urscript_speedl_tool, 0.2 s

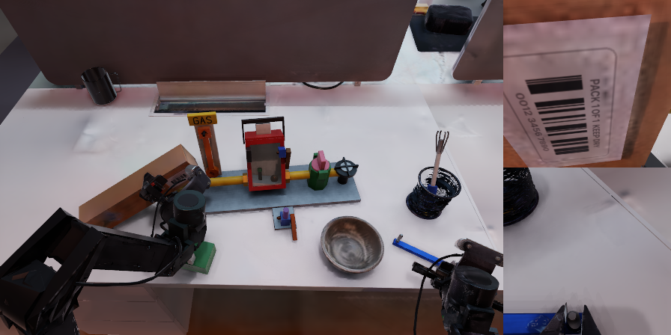R 409 682 270, 46 50 73, 85 -1 -53, 8. L -244 606 447, -57 16 81, 34 94 6, 64. Camera 707, -3 77 63, 100 4 0

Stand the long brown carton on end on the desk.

speedl(in_tool([0.007, 0.001, 0.000, 0.00, 0.00, -0.01]), a=5) # right
rq_move(255) # right
speedl(in_tool([0.000, 0.000, 0.000, 0.00, 0.00, 0.00]), a=5) # left
rq_move(105) # left
